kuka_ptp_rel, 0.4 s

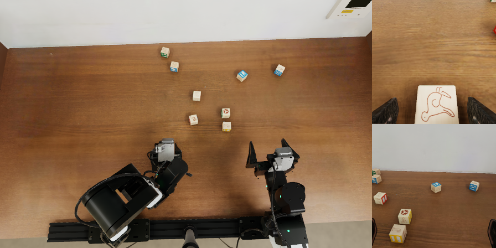R joints 4 0 0 -5 1 1, 244 -232 182, 99 5 -11, 5 -100 0, 100. L joints -49 107 18 46 -41 -30, 285 92 20, 85 2 -52, 1 -100 -2, 65. Camera 57 22 929, 33 -1 -94, -3 -100 0

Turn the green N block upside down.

L: PTP_REL {A1 0.07, A2 -0.12, A3 -0.07, A4 -0.01, A5 0.02, A6 0.09}
L: GRIP(61.6)
